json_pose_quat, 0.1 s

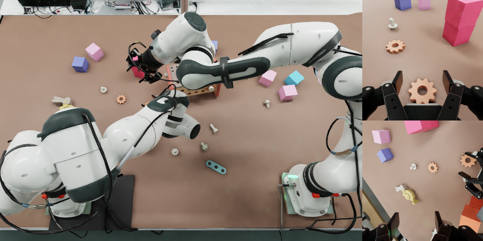R 376 210 306, -1 64 -77, -49 -67 -56, 61. L 380 196 54, 61 64 -47, 72 -69 0, 68. Camera -87 27 1040, 35 0 -94, 0 -100 0
{"right": {"position": [0.376, 0.210, 0.306], "rotation": [0.330, -0.910, 0.236, 0.091], "gripper": 0.061}, "left": {"position": [0.380, 0.196, 0.054], "rotation": [0.202, -0.790, -0.336, -0.471], "gripper": 0.068}}

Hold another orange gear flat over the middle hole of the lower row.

{"right": {"gripper": 0.060}, "left": {"position": [0.376, 0.194, 0.033], "rotation": [0.202, -0.790, -0.335, -0.472], "gripper": 0.067}}
